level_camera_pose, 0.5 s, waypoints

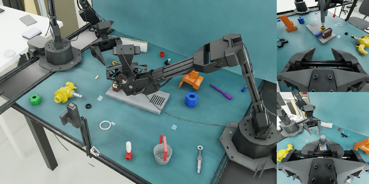R -48 635 835, -6 27 96, 100 0 6, 20. L -125 727 989, 38 45 -81, -90 0 -43, 68. Camera 796, 0 69 73, 100 0 0
R488659459494527596600500506020 L469682497538545419410500457068

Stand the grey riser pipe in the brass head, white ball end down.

R488660459494527596600499506000 L468681497538544419410499457068
